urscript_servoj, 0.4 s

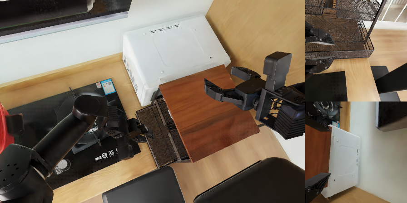R joints 6 -52 -27 -154 -125 59 -72, 377 -232 405, 80 12 -59, 15 -99 0, 103. L joints -54 28 -82 -70 -39 -54 -33, 297 -30 55, -28 -56 -78, -1 81 -59, 33. Camera 183 124 906, 29 -25 -92, -32 -94 15
servoj([0.1098, -0.8995, -0.4725, -2.6842, -2.1818, 1.0336, -1.2588]) # right
rq_move(0) # right
servoj([-0.9384, 0.4802, -1.4393, -1.2165, -0.6873, -0.9469, -0.5789]) # left
rq_move(173) # left

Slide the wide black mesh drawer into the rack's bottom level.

servoj([-0.8634, 0.4148, -1.3556, -1.0419, -1.0926, -1.0618, 0.0389]) # left
rq_move(172) # left
